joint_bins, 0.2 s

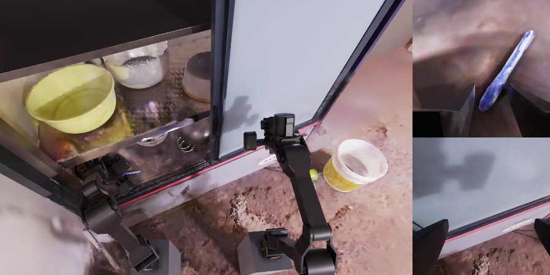R joints -1 69 73 -44 -1 1, 349 -230 276, 76 1 -66, 0 -100 -1, 86. L joints 32 105 59 -21 24 81, 365 375 20, 50 -16 -85, -73 -62 -31, 34. Camera -98 18 932, 57 -4 -82, -8 -100 -1

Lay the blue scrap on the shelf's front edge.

128 128 128 128 128 128 255 128 128 128 128 128 128 101
